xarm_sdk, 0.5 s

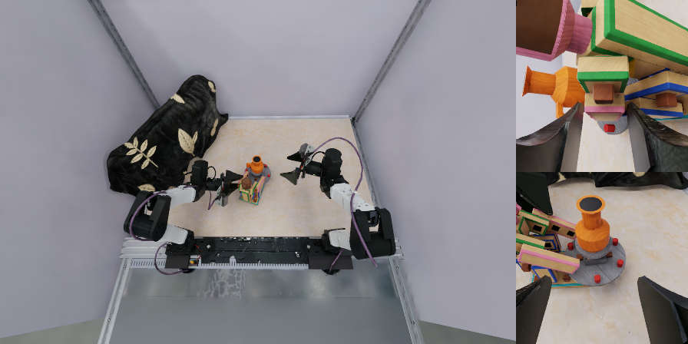R 303 -123 204, 36 92 -11, 93 -37 -1, 86. L 268 82 127, 2 -98 -20, -48 16 -86, 42. Camera -150 -21 979, 48 2 -88, 1 -100 -2
right.set_servo_cartesian([303.4, -122.6, 203.7, -175.7, -83.6, 64.2])
right.set_gripper_position(844)
left.set_servo_cartesian([268.4, 82.1, 126.6, -102.8, -27.8, -172.6])
left.set_gripper_position(412)

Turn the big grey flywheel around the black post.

right.set_servo_cartesian([303.4, -122.6, 203.5, -175.6, -83.6, 64.1])
right.set_gripper_position(850)
left.set_servo_cartesian([322.2, 147.1, 160.3, -102.2, -35.9, -156.4])
left.set_gripper_position(847)
